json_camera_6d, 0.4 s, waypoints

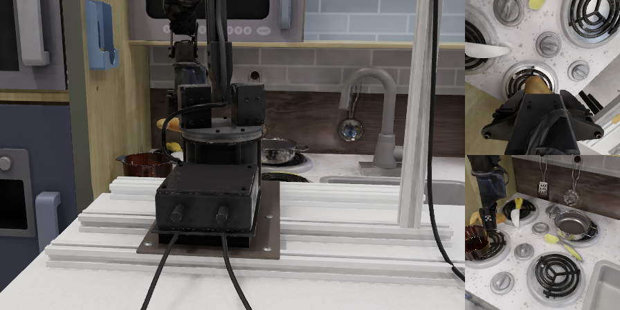R -82 -54 881, -1 99 13, 57 11 -82, 48. Camera 280, 1 -97 -25
{"arm": {"position": [-0.082, -0.054, 0.881], "rotation": [0.824, -0.065, 0.563, 0.566, 0.113, -0.816], "gripper": 0.048}}

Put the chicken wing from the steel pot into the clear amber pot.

{"arm": {"position": [-0.113, -0.045, 0.859], "rotation": [0.805, 0.014, 0.593, 0.592, 0.058, -0.804], "gripper": 0.042}}
